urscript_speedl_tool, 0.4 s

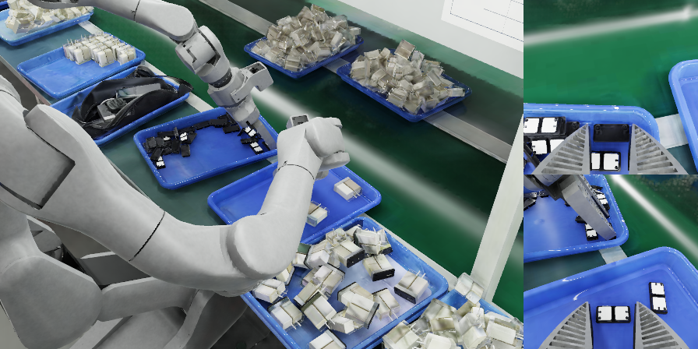R 57 874 1049, -15 76 63, 97 -1 24, 50. L 5 879 1205, 42 88 23, 48 0 -88, 45. Camera 910, -1 64 77, 100 1 0

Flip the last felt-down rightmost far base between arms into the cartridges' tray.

speedl(in_tool([0.004, 0.001, -0.011, 0.00, 0.00, 0.00]), a=5) # right
rq_move(147) # right
speedl(in_tool([-0.004, 0.001, 0.009, 0.00, 0.00, 0.00]), a=5) # left
rq_move(154) # left
